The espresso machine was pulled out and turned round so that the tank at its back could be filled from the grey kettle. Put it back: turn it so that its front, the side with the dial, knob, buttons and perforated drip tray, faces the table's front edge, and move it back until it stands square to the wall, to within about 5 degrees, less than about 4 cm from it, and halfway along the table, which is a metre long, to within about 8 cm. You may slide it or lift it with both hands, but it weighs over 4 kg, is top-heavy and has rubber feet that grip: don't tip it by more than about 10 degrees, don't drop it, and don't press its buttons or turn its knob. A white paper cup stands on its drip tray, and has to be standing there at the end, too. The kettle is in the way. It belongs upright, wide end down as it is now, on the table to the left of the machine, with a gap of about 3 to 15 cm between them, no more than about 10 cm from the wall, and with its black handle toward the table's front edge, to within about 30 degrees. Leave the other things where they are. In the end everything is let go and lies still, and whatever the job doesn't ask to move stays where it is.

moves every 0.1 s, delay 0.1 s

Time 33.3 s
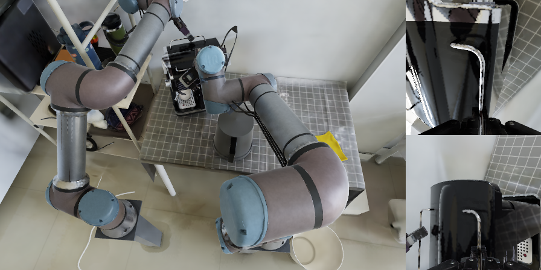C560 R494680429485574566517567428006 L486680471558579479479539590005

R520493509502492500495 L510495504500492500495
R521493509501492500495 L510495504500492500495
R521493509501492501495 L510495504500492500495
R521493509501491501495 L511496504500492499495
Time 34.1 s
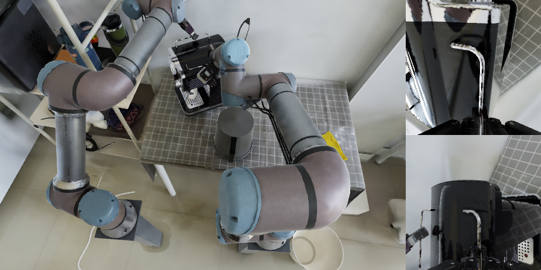C560 R505680433476574563526567431006 L490680474560579488466539586005

R520494509502491500495 L511495503500492499495
R521493509502491500495 L511495503500492499495
R522493509502491500495 L512495503501491499495
R522493510502491501495 L512495503501491499495
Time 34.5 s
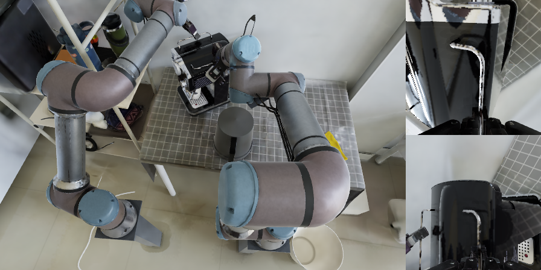C560 R510680435471574561531567433006 L492680475561579492461539583005

R522493510501491501495 L512495503501491500495
R520494510501491501495 L511495503501492500495
R520495510501491500495 L511495502501492500495
R520495510502491500495 L512495501501492499495
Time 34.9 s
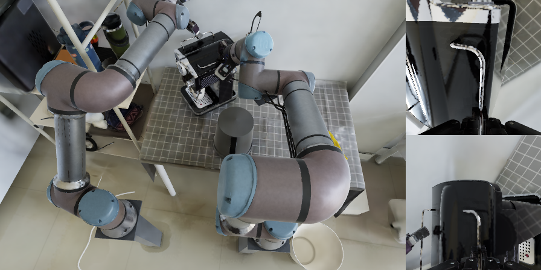C560 R515679437467574559536567435006 L495680475561579497454539580005

R521495510502491500495 L512495500501492499495
R521495510502491500495 L513495500501491499495
R522495510502491500495 L514495500500491499495
R522494510501491500495 L514495500500491499495
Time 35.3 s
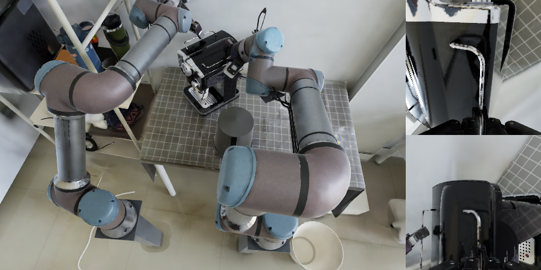C560 R520680439463574556540568438006 L497680476561579501449539577005

R522494509501491501495 L515494499500491499495
R518494508501492501495 L512494499501493499495
R518495507501492501495 L513494499501493499495
R519495507502492501495 L513494498501493499495
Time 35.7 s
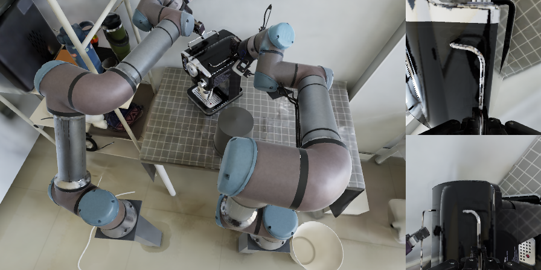C560 R526679441459574553544567441006 L500680476561579506443539572005

R520495507502492500495 L515494498501493499495
R521495507502491500495 L515494497501492499495
R522495507502491500495 L516494497501492499495
R522495507501491500495 L516495497501492499495
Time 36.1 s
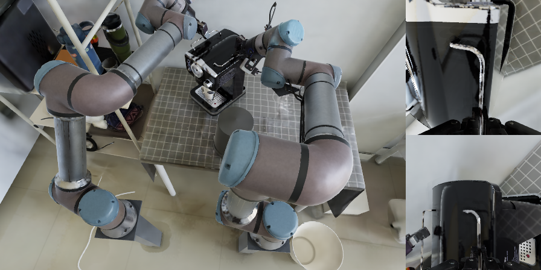C560 R531679442455574551548568444006 L503680475560579510439539569005

R522495507501491500495 L516495497501492499495
R519495506501492501495 L514495497501493499495
R519495506501492501495 L515494496501493499495
R520495506501492501495 L516494496501493499495
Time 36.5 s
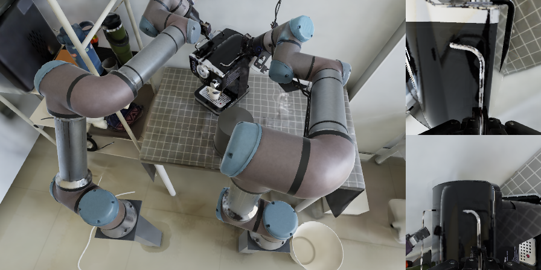C560 R536679444452574547552567448006 L506680475560579514434539564005

R521495505502492501495 L517494495501492499495
R522495505502491500495 L518494494501492499495
R522495505502491500495 L518494494501492499495
R522495506501491500495 L518494494501492499495
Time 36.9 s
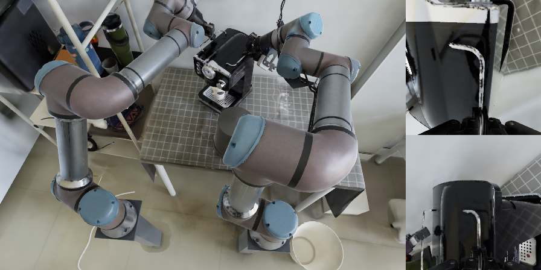C560 R542679444448574544555568451006 L510680474559579518430539560005

R522495506501491500495 L518494494501492499495
R521496505501492501495 L517494495501492499495
R521496505501492501495 L518494494501492499495
R521496506501492501495 L518494494501492499495
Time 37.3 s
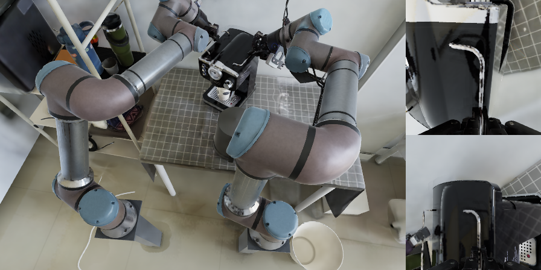C560 R547679445446574540559568455006 L513680472557579522426538555005

R521496506501492501495 L518494494501492499495
R522496506502491501495 L519494494501492499495
R522496507502491501495 L519494494501492499495
R522495507502491500495 L520494494501492499495
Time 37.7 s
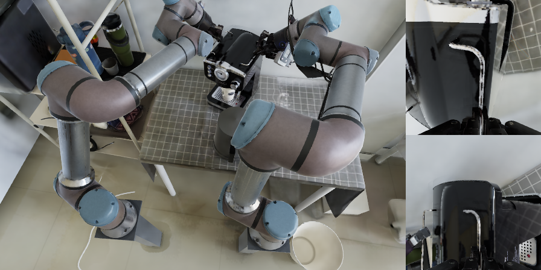C560 R553679446443574536561568459006 L517680471555579526422538550005

R522495507501491500495 L520494494501492499495
R520495506501492500495 L518494495501493499495
R520496506501492500495 L519494495501493499495
R521496507501492501495 L519494495500493499495
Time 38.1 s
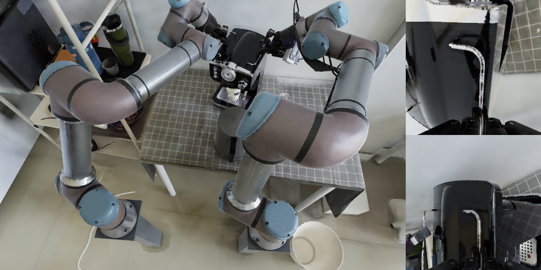C560 R558679448440573532564568464006 L521680470553579530419538544005

R521497507501492501495 L520494495501492499495
R522497508501492501495 L520494495501492499495
R522497508501491500495 L521494495501492499495
R522496508501491500495 L521494494501492499495
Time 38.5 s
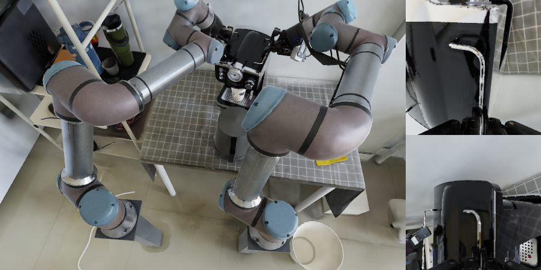C560 R564679449438573528566568468006 L525680468551579533416538539005

R522496508501491500495 L521494494501492499495
R520497507501492500495 L520494495501493499495
R520497507501492500495 L520494495501493499495
R520498507501492500495 L520495495501492499495
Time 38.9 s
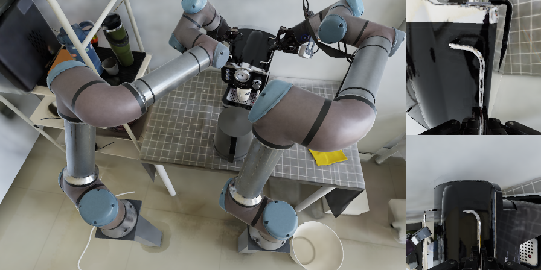C560 R569679450436573524568568473006 L529680467549579537413538533005

R520499508501492500495 L521496495501492499495
R520499508501492501495 L521496496501492499495
R519499507501493501495 L520496496501493499495
R517499507501493501495 L519496497501494499495
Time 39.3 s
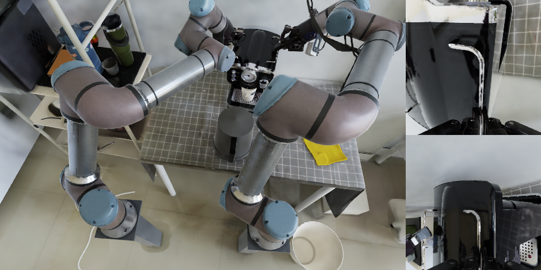C560 R574679452435573520570568478006 L533680466546579540411538527005

R515499506501494500495 L517496497501494499495
R514499506501495500495 L516496498501495499495
R510499505501496500495 L513496498501496499495
R508501504500497500495 L511498499501497499495
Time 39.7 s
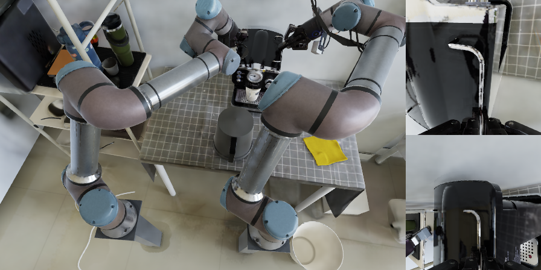C560 R579679453434573516571568482006 L537681465544579542410538522005

R506502504500497500495 L510500499
R505504503 L509501499501498499495
R505504503 L509502499
R504505503501498500495 L508502499
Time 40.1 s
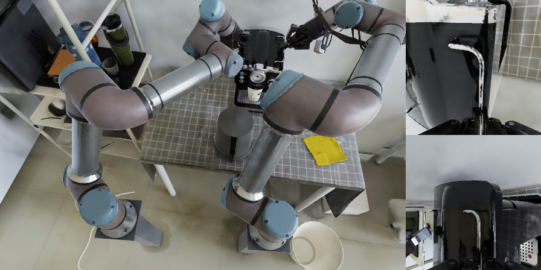C560 R581680454433573515571568483006 L539681465543579544410538520005

R503505502 L507502499500498499495
R503504502 L507502500
R502503502501498501495 L507501500
R502503502 L506501500
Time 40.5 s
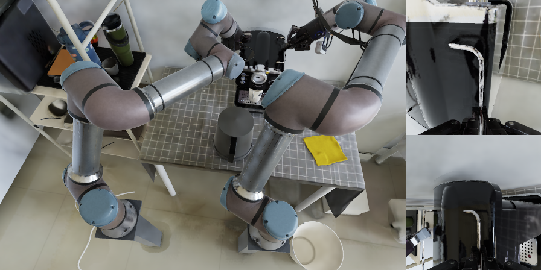C560 R582682454433573514571568484006 L540683464542579544409538519005

R502502502 L506500500
R501501502 L506500500501499499495
R501501502 L505499500
R500501502 L505500500
